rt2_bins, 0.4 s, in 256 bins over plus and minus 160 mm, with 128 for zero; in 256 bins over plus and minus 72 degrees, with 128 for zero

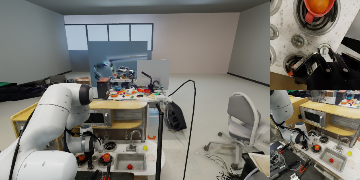R 488 69 24, 0 -1 -100, -92 -40 0, 34. Camera -281 -329 884, 95 7 -30, 8 -100 0

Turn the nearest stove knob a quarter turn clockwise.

0 128 128 128 128 128 128 156
